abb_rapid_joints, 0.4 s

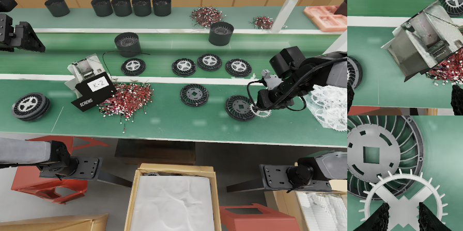R joints 19 79 50 -49 1 11, 246 -317 71, 19 4 -98, 13 -99 -2, 31. L joints 13 76 99 -85 5 11, 269 448 308, 46 2 -89, 1 -100 -2, 94. Camera -85 0 557, 50 5 -86, 5 -100 -3
T_ROB_R: MoveAbsJ [19.4,78.8,49.6,-49.4,1.2,11.2], vmax, fine, tool0;
T_ROB_R: g_MoveTo 31.0;
T_ROB_L: MoveAbsJ [12.9,76.4,99.0,-85.1,5.0,11.1], vmax, fine, tool0;
T_ROB_L: g_MoveTo 94.0;

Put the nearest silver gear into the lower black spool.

T_ROB_R: MoveAbsJ [28.9,88.9,60.5,-48.0,3.3,13.9], vmax, fine, tool0;
T_ROB_R: g_MoveTo 0.0;
